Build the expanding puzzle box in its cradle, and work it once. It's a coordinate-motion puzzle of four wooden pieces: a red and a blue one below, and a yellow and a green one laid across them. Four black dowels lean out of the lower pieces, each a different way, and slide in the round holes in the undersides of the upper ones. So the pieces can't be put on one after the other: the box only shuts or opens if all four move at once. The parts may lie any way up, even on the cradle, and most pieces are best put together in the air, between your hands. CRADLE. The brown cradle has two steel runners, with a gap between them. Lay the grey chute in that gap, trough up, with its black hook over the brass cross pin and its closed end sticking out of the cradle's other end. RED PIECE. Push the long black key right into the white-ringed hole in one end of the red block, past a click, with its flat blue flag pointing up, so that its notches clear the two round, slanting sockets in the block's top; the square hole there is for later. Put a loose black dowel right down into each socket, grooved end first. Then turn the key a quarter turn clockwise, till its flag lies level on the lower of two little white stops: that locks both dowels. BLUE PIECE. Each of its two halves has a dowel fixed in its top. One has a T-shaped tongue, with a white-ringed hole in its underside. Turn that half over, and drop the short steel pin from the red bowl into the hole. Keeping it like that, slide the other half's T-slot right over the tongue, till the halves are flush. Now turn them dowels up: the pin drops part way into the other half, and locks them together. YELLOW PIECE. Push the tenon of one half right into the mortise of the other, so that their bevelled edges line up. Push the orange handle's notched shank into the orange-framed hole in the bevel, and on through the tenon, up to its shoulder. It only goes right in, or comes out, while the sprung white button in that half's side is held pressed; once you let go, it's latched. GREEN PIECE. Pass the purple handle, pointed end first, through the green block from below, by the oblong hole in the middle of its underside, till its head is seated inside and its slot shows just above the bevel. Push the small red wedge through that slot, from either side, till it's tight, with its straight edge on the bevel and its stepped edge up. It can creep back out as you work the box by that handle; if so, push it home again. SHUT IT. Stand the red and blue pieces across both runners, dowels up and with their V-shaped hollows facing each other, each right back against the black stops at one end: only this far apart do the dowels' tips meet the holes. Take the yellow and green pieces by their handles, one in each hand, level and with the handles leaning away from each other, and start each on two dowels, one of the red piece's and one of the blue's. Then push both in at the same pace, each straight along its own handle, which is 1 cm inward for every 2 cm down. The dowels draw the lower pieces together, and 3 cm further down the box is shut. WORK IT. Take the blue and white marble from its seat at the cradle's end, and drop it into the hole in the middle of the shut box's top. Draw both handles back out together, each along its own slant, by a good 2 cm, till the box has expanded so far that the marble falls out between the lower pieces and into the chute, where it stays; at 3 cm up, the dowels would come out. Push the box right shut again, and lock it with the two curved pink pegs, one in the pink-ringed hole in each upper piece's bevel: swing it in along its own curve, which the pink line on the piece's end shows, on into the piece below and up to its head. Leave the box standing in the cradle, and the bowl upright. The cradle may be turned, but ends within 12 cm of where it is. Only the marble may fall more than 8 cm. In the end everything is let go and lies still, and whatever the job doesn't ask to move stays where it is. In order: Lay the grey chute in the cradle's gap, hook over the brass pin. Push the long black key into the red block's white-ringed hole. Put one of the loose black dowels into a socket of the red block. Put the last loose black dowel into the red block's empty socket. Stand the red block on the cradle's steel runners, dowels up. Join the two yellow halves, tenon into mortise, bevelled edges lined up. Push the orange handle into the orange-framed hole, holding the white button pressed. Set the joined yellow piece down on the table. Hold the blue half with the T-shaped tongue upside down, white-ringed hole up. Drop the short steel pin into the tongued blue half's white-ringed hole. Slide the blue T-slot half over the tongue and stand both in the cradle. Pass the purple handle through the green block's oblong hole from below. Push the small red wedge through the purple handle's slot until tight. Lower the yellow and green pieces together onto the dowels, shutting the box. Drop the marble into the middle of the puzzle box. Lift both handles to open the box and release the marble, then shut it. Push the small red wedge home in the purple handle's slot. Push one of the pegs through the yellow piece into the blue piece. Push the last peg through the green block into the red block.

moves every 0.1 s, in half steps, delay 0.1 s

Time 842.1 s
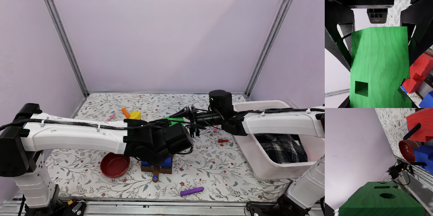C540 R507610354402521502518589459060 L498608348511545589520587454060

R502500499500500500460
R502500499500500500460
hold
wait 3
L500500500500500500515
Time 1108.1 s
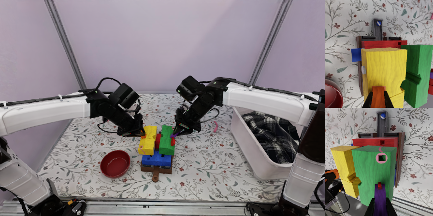C540 R512621352452588505587548493015 L478624352546586522589455491015

R502506495
R502502495
R502500495
R503500496
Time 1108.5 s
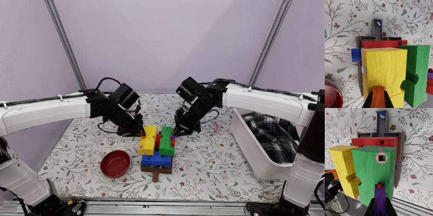C540 R511622352452588505587548493015 L478624352546586522589454491015

R503500496
R503500496
R504500495
R504500495
R503500496
R503500496
R503500496
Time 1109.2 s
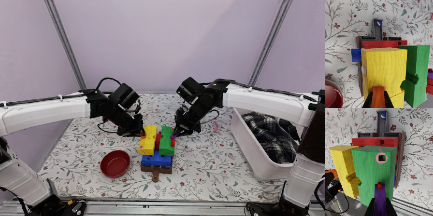C540 R511622352452587505587549494015 L478624352546586522589454491015

R503500496
R503500496
R503500496
R503500496
R503500496
R503500496
R503500496
R503500496
R503500496
R503500496
R503500496
R501502497 L499504503497500499490
R497504495502502499490 L498504508496500500490
R495506496 L501508506
R494508497 L504508500496504500490
R494510501 L506508499
R493510504 L503504501
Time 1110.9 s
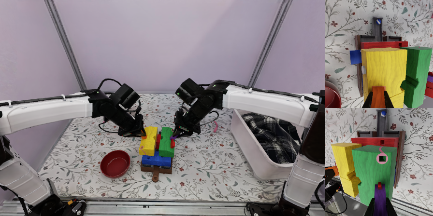C540 R511622351453588506588548495015 L478626352547586519588453492015

R493512504 L503506501
R493512504 L503506501
R491514505 L503508501
R491514505 L503508501
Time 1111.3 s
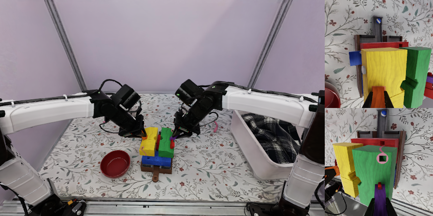C540 R511623350453588506588548496015 L479627352547586519588453493015

R490514506 L503508501
R490516506 L504510500
R490518506 L505510502
R489520509 L505512502
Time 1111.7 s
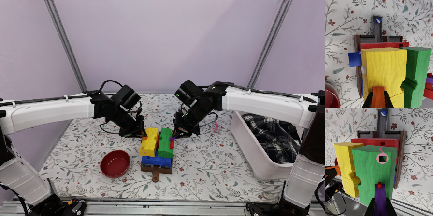C540 R511623350452588507588548496015 L479627352548586518588453492015

R488520507 L505514502
R489520509 L507514501
R486522508 L507516501
R486524508 L508518502
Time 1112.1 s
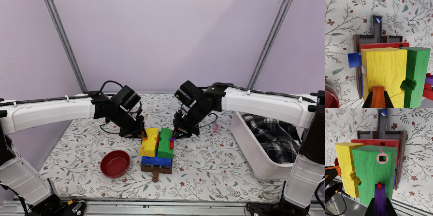C540 R510624350452588507588548496015 L479628352548586518588452492015

R486526508 L510520501
R486526508 L510520501
R485530506 L510524497
R486534503495502498490 L508528493501500506490
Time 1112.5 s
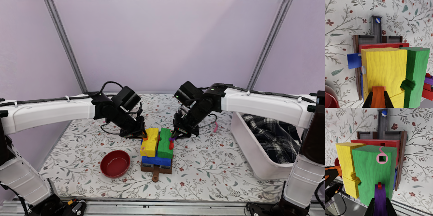C540 R510624350452587507588548496015 L479628352548586518587452492015

R486538503494502497490 L507532492499500507490
R487540501493502495490 L505534488496502509490
R488546500493502495490 L503540485494502510490
R489548497490502494490 L502544483492502511490
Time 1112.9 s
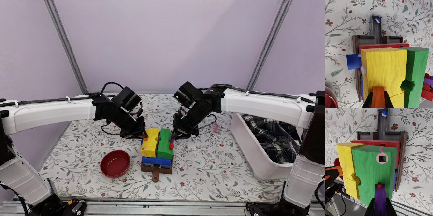C540 R510625350452588508588548496015 L480629352548585519587452492015

R492550498490502494490 L501544481492502511490
R494552497489500492490 L499548478491502512490
R494556494488500491490 L497552474490504515490
R494560494488500491490 L496556472488504516490
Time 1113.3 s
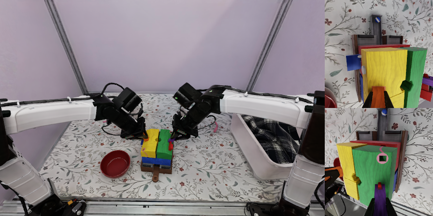C540 R509626350452588507588548496015 L480630352548586518587452492015

R496560493487500489490 L493556472488504516490
R500558491487502489490 L490556469486504517490
R501562490486500487490 L488560466485504518490
R502566487485500485490 L487566464483504519490
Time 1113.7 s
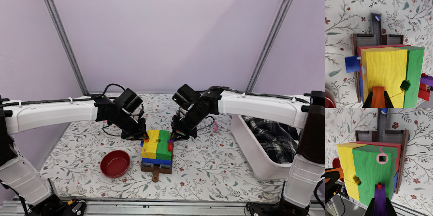C540 R509627350453588507588548496015 L481630351548586518588453491015

R502568487485500485490 L486568462481504520490
R504568486485500485490 L486568462481504520490
R500500500500500500490 L500500500500500500490
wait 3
R498512497498498497490 L502504495
R497518495494498494490 L502508492499500503490
R496526493493496492490 L503510489
R497532490492496491490 L502512487498502505490
R498540488491496489490 L501514486
R498542488490496487490 L501516486
R498550485488496486490 L500518484497502506490
R499558482487496484490 L499520482497502506490
R499560482487496484490 L499522482495502507490
R501566481486496483490 L500524479495502507490
R502572478485496481490 L499528478493502508490
R502570478485496481490 L498530476493502508490
R502570478485496481490 L497534474491504509490
R502564483486496483490 L497534474491504509490
R502556487487496484490 L497532474491504509490
R503552489488498486490 L497532474491504509490
R501544490489498488490 L497530479491502509490
R501538493490498490490 L498526480493502508490
R502530495492498491490 L497524483495502507490
R500524496493498492490 L498522485495500507490
R500522496493498492490 L497520486495500507490
R499516498494498494490 L499514489498500505490
R498508501495500496490 L500508496499500503490
R498504501 L501502497501498502490
R498504501 L501502497
R498506501 L501504497
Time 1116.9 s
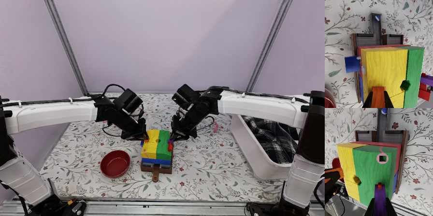C540 R509627350453588507588547496015 L481630351548586518588452491015

R497506502 L501502497
R497506502 L501504497
R497506502 L501502497
R497506502 L501504497
R497506502 L501502497
R497506502 L501504497
R497508502 L501504497
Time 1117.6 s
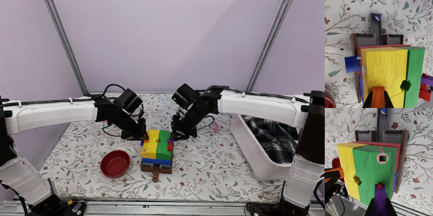C540 R509627350453588507588547496015 L481630351548586518588452491015

R498508501 L501504497
R498506501 L501502497
R498506501 L501504497
R498506501 L501502497
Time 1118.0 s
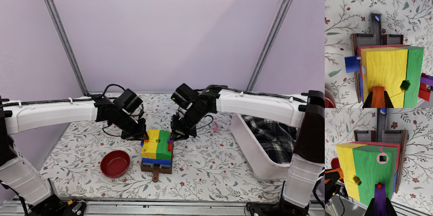C540 R508627350454589506589546495015 L481630351548586518588452491015

R498506501 L501502497
R498506501 L501504497
R498506501 L501504497
R498506501 L501502497
R500506500 L501504497
R500506500 L501504497
R500504500 L501504497
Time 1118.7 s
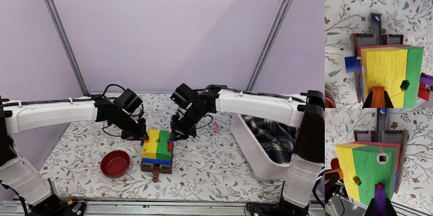C540 R508627350455589506589546495015 L481630351548586518588453491015

R500504500 L501504497
R500504500 L501502497
R500504500
R500504500
R500504500
R499510498
R501516497 L501502497
R501520497497498499490 L501502497
R501524493496498497490 L501502497
R500530491495498496490 L501502497
R499532489495498496490 L501502497
R500530488495498496490 L501502497
R500530488495498496490 L501502497
R500530488495498496490 L501502497
R500530488495498496490 L501502497
R501530490495498496490 L501502497
R500530488495498496490 L501502497
R500530488495498496490 L501502497
R501530490495498496490 L501502497
R501530490495498496490 L501502497
R501530490495498496490 L501502497
R501524493496498497520 L501502497500500500520
R502518495496500497520 L501502497500500500520
R502514499497500499518 L501502497500500500518
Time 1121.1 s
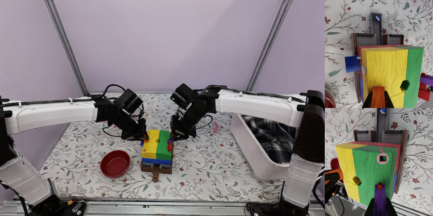C540 R508628350455589505589546496024 L481631350548586517588453492025

R505494504 L500494509
R506478510505504502500 L497490515
R509478511505504502500 L497492515
R509478511505504502500 L497490515
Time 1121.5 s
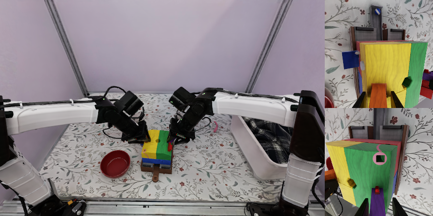C540 R508631349455589502589545495033 L481632349548586515588453492034

R509478511505504502500 L499492514
R509478511505504502500 L499492514
R509478511505504502500 L499492514
R506480510505504502500 L497490515
R504480507505502502500 L497490515
R504480507 L499490514
R503480505 L500492512
R503480505 L500492512
R503480505 L499492514
R503480505 L499492514
R503480505 L499492514
R503480505 L500492512
R505482504 L500492512
R505488504 L498492513
R506498503 L499492514
R505504504 L499492514
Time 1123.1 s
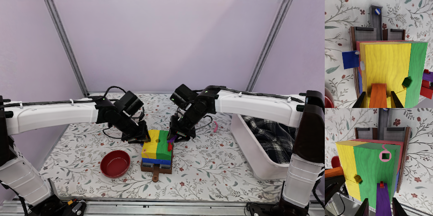C540 R507628350453588504588547496033 L481632349548586515588453492034

R504506503 L501492513
R504506503 L499492514
R504508503 L499492514
R504508503 L499492514
R504508503 L500492512
R504508503 L500492512
R504508503 L500490512
R505502502 L497486511
R509496500 L496480509
R515482498 L487466505
R520466498 L479452503
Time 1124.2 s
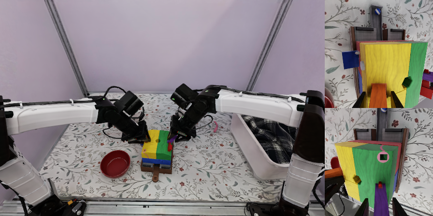C540 R508628350454589504589546496033 L481632349548586515588453492034

R523450496504494500500 L468428500
R527442494507488501500 L463404500507500496500
R524452489511478499500 L463396500509500495500
R523466487511472496500 L466406496509502495500
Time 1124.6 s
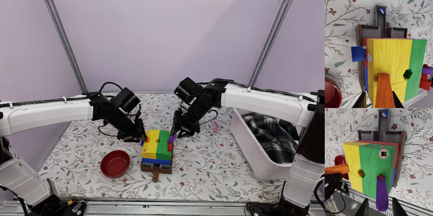C540 R511620351454588506588547499033 L477627348546587515589454494034

R515484485515462494500 L472432491506502499500
R508494482519454494500 L477450492
R505496484522448495534 L485460497
R503494485525446495534 L489464501505502497500
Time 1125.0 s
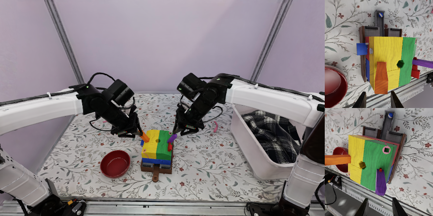C540 R513617350454589505588545514033 L474620347546587516589454493034

R502492487528446496522 L493464504506502494500
R500492488529444498500 L496464505508502493500
R499490487529444498500 L498462505508502493500
R498492485529444498500 L498462505508502493500
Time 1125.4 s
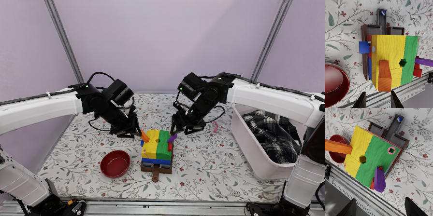C540 R514616349455589505583540539067 L473620347545588515589455494034

R497494483528444496500 L498462505508502493500
R496496481528442496500 L499462507508502493500
R496498481528442496500 L499462507508502493500
R496496481528442496500 L501462506508502493500
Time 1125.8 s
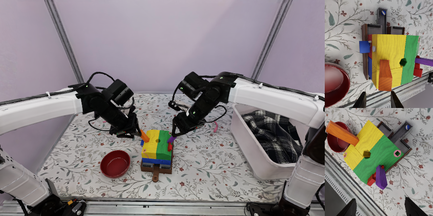C540 R514615348455589505571532563067 L473620346545588515589456494034

R496496481526442497500 L499464507508502493500
R496496481526442497500 L499464507508502493500
R496496481526442497500 L499464507508502493500
R495496480526442497500 L499464507508502493500
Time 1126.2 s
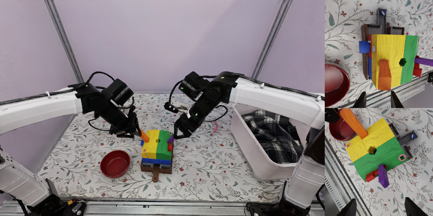C540 R514614347455589505550521584067 L473620346545588515589456494034

R495496480527442499500 L499464507508502493500
R495498480526444497500 L501464506508502493500
R492508482524450498500 L501468506508502493500
R488520482521454497500 L499478503506502494500
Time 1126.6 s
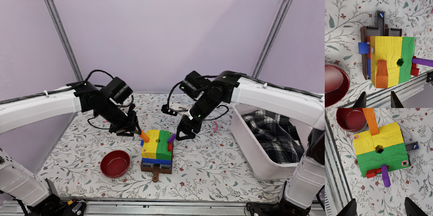C540 R514613345455589505527509596067 L473617347546587516589454493034

R481534483514464497500 L498488501
R477544488511474499500 L500492500
R475542491506482499500 L500494500
R476544493503488501500 L500494500
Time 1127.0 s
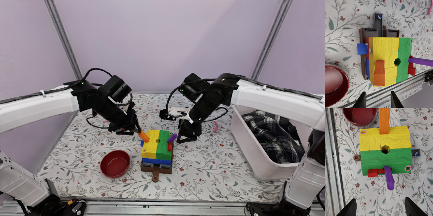C540 R513615344456589505512501599067 L473616347547587517588454492034

R476542495500492500500 L500494500
R476546495499494498500 L500494500
R478548494 L500494500
R477548492 L500494500
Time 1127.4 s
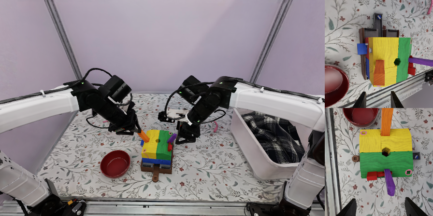C540 R511616344454589506509498600067 L473616347547586517588453492034

R480552493496496497500
R480554493494496497500
R483548494494498497500
R484544493494498497500
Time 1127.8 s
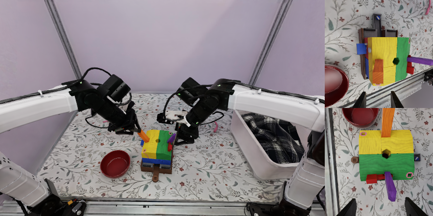C540 R510618344454589506509497600067 L473615347548586518588453491034

R486540492495498496500
R487540489495498496500
R487540489494498497500
R487540489494498497500
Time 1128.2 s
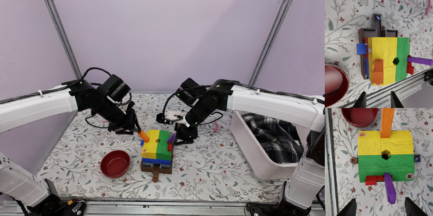C540 R510618344454589506508497600067 L473615347548586518588453491034

R490538490494498497500
R490538490494498497500
R490538490494498497500
R490538490494498497500
R490538490494498497500
R491538491494498497500
R491538491494498497500
R491532491495498496500
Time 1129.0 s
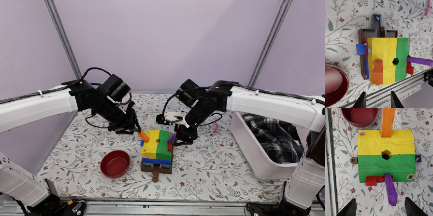C540 R510620344454589506508497600067 L473615347548586518588453491034

R489526492
R491524491
R492522493
R493524495
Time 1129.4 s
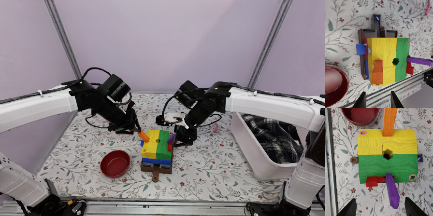C540 R510620344455589506508498600067 L473615347548586518588453491034

R493524495
R493524495
R493524495
R493524495
R493522495
R494514494
R496504497
hold
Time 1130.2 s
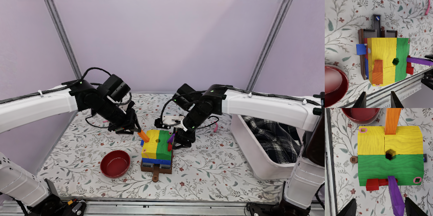C540 R509623344456590504507499600067 L473615347548586518588453491034

hold
R499496498
R499496498
R499496498
R499496498
R499496498
R499496498
R499496498
R499496498
R500496500
hold
hold
R500496500
R500496500
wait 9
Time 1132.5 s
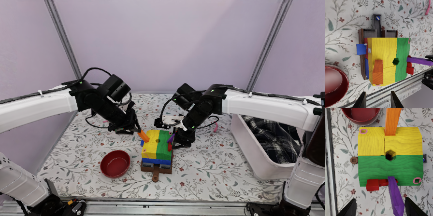C540 R508623344456590504507499600067 L473615347548586518588453491034

hold
R498502501
R497506502
R492514502
R487520505
R487520505
R485524506
R482520505
R481520506
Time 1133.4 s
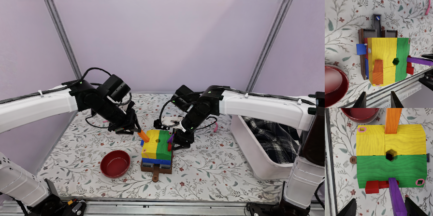C540 R508625344457590503508500600067 L473615347548586518588453491034

R484522504502500503500
R486524503
R485524502
R488526500
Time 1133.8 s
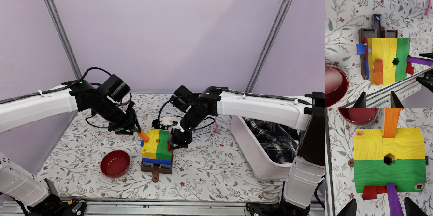C540 R506626345456590504508499600067 L473615347548586518588453491034

R492528498
R496528497
R498524497
R498524497
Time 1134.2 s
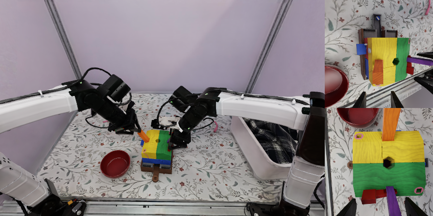C540 R505626345455589505508499600067 L473615347548586518588453491034

R498524497
R498524497
R498524497
R500524496
R500524496
R500520496
R496514497
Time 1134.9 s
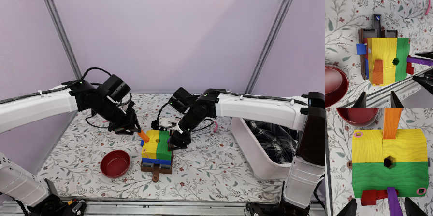C540 R505628345455589504508499600067 L473615347548586518588453491034

R498512497
R498512497
R499512498
R499512498
R499512498
R499512498
R499512498
R499512498
R499510498
R500504500
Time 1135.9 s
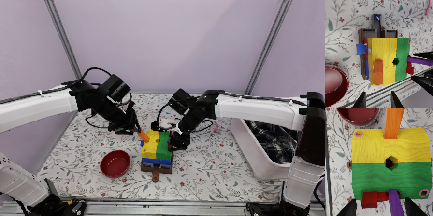C540 R505629345455589504508499600067 L473615347548586518588453491034

hold
hold
R501502502500500500493
R501502502500500500493
R503500501500500500486
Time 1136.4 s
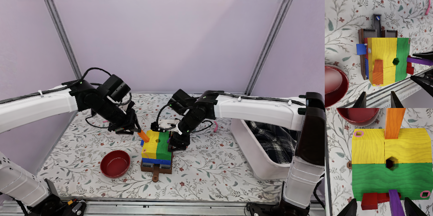C540 R505629345455589504508499600064 L473615347548586518588453491034

R503502501499500498486
R503502501499500498486
R503500501499500498486
R503500501499500498486
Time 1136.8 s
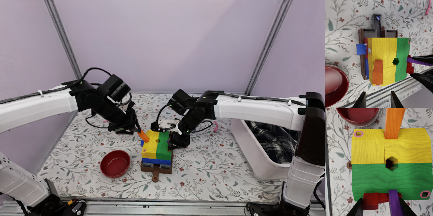C540 R505629345455589504508499600048 L473615347548586518588453491034

R502500499499500498486
R502500499499500498486
R502500499499500498493
R502500499499500498493
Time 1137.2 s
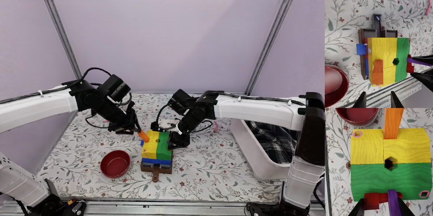C540 R505629345455589505508499600045 L473615347548586518588453491034

R502500499499500498493
hold
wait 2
R502500499499500498517
R502500499499500498517
